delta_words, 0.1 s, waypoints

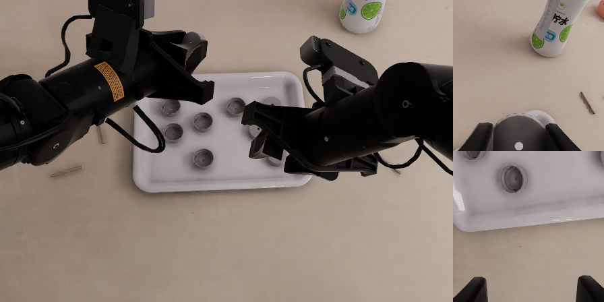R 72 542 249, -45 88 16, 87 48 -15, 43. L -33 491 363, 58 44 69, 81 -21 -55, 28. Camera 696, 2 91 42, 100 -3 0

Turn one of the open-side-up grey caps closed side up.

R right 43 down 31 near 4 tipaway 11 ccw 9 tipright 14 open 1 L right 29 down 60 near 8 tipnear 10 cw 6 tipleft 18 close 7
